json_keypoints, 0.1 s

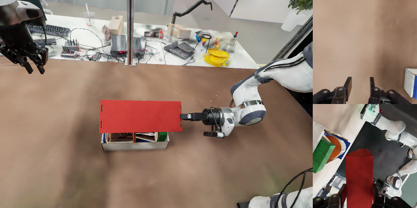R 363 -206 193, -2 100 4, -52 -5 85, 47. L 496 350 310, 0 1 -100, 1 -100 -1, 35. Camera 3 2 717, 63 -16 -76, -9 -99 13
{"right": {"points": [366.2, -326.3, 188.1, 380.8, -204.8, 164.7, 346.1, -208.0, 221.7]}, "left": {"points": [495.9, 348.9, 429.8, 496.3, 322.2, 309.7, 495.8, 377.1, 310.0]}}

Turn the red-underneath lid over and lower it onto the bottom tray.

{"right": {"points": [365.9, -315.1, 163.3, 369.1, -194.9, 151.9, 361.4, -195.3, 178.0]}, "left": {"points": [495.6, 348.9, 429.9, 496.1, 322.1, 309.7, 495.6, 377.1, 310.0]}}
